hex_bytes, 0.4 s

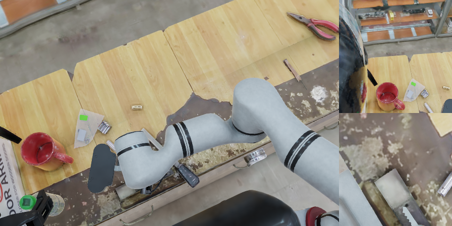R -51 873 97, 1 100 0, 8 0 100, 29. L -216 498 13, -17 82 54, 95 -1 31, 63. Camera 911, 0 95 30, 100 0 0

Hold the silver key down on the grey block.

6F08487267D1855A488FC800800800800800800000
